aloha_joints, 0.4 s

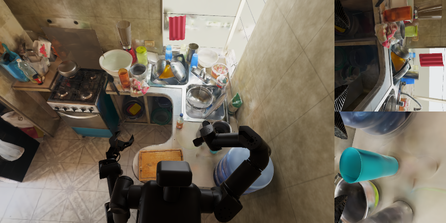R joints -135 -38 150 -129 -23 54 50, 432 -333 188, 18 -42 -89, 93 37 1, 95. L joints 14 7 26 -127 6 35 -37, 486 333 171, 93 -26 -27, -27 -96 1, 95. Camera -103 27 1383, 55 1 -84, 5 -100 2
[0.251, 0.130, 0.461, -2.219, 0.108, 0.610, -0.648, 1.00, -2.353, -0.655, 2.625, -2.246, -0.396, 0.934, 0.875, 1.00]

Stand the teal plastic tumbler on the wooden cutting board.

[0.251, 0.130, 0.461, -2.219, 0.108, 0.610, -0.648, 1.00, -2.237, -0.666, 2.661, -2.166, -0.356, 0.911, 0.798, 1.00]
